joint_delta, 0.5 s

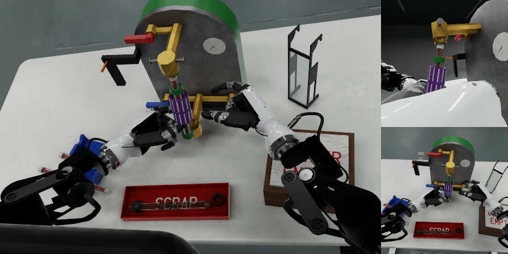R joints 24 -26 35 89 -52 -17 11, 430 -67 155, 19 94 28, 98 -17 -11, 52, tips -42 116 190, -42 184 204, -49 122 152, -69 128 142, -89 134 133. L joints -27 17 -30 -83 38 11 -8, 412 -10 117, 20 -95 25, 96 14 -24, 14, tips 37 103 197, 40 153 209, 44 111 154, 66 116 149, 87 119 142. Camera 6 -209 714, 53 25 -81, 13 -97 -22

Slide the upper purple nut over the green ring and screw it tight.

R500500500500500500500506t500501500i500499500m500500500 L489510492476492509523486t500499500i500500500
